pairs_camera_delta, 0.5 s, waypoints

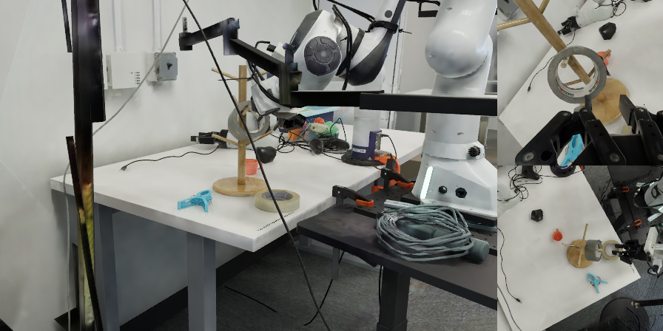R 49 -110 1137, -24 25 94, 87 49 9, 40. Camera 391, 1 -97 -25

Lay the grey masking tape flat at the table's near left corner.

position x=+5 y=-12 z=+1 rotation rx=+3.1 ry=-0.5 rz=-2.3 grip=-1
